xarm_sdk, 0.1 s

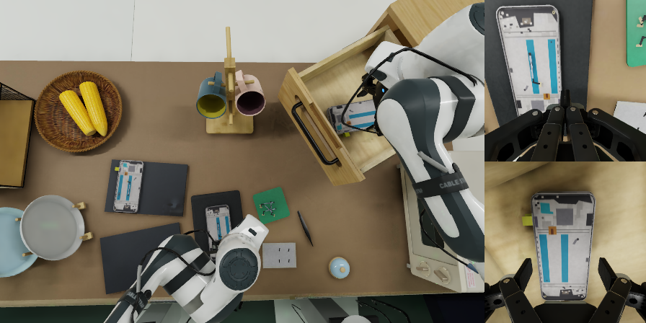R 692 -312 236, -1 1 -100, 99 16 0, 88. L 361 26 48, 2 2 -100, 9 -100 -2, 1. Camera 468 28 873, 16 -4 -99, -2 -100 3
right.set_servo_cartesian([692.4, -312.0, 235.8, -179.8, -0.5, 99.4])
right.set_gripper_position(849)
left.set_servo_cartesian([360.6, 25.9, 47.9, -179.1, -1.0, 4.9])
left.set_gripper_position(13)

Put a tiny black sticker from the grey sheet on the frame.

right.set_servo_cartesian([692.4, -311.9, 235.8, -179.7, -0.4, 99.4])
right.set_gripper_position(846)
left.set_servo_cartesian([362.5, 44.8, 37.5, -180.0, 0.2, 5.5])
left.set_gripper_position(0)
